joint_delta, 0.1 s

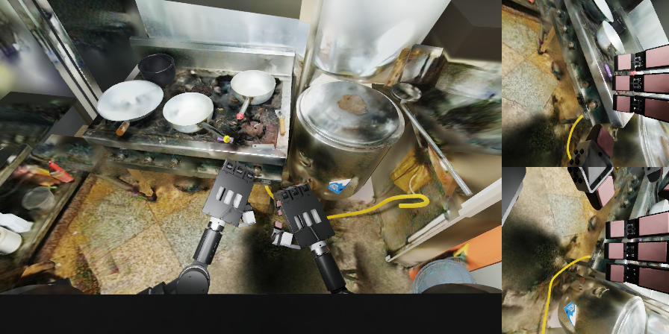R joints 108 -82 -153 -86 -90 42 103, 454 -89 131, 33 90 -28, 91 -38 -15, 38, tips -24 92 160, -33 129 158, -38 152 135, -35 170 109. L joints 62 95 153 73 91 -42 94, 530 39 165, 40 -78 -48, -92 -38 -14, 50, tips -24 -98 158, -28 -147 162, -34 -171 140, -33 -188 111. Torso joints 14. Base. Camera 115 0 871, 59 1 -81, 0 -100 -1

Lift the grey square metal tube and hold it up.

R500500500500500500500499t500500500i500500500m500499499r500500500 L500500500500500500500499t500500500i500499500m500500500r500501500 B510499500
